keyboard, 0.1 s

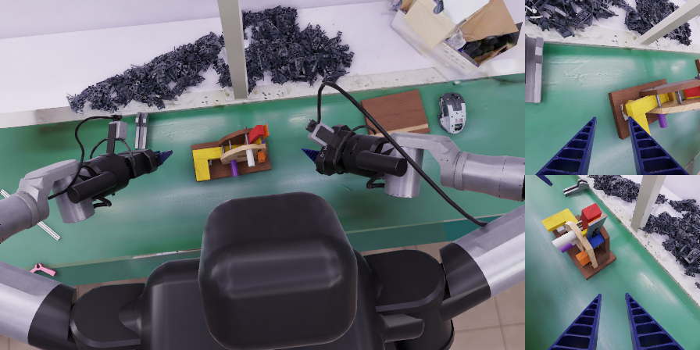R 112 999 279, -63 69 35, 45 -4 89, 33. L -258 1054 272, 49 71 51, 85 -53 -8, 43. Camera 1159, 0 98 20, 100 0 0

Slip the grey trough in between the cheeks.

R> d3 f4 s1 e1 j1 x1 L> a21 f9 w5 i1 q1 j7
